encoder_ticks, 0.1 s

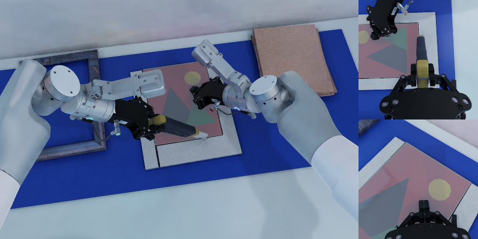R joints 64 9 -76 -33 53 21 21, 675 -12 23, 53 53 -66, 71 -71 0, 0. L joints -74 35 77 -64 -34 19 -64, 539 86 133, 8 -68 -73, -99 -10 -2, 19. Camera 88 77 1013, 46 -4 -89, -8 -100 0
2780,2145,1186,1675,2650,2290,2284,0,1201,2447,2922,1320,1659,2261,1318,19

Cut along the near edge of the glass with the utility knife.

2780,2143,1185,1679,2650,2292,2285,0,1193,2467,2942,1322,1644,2243,1313,0
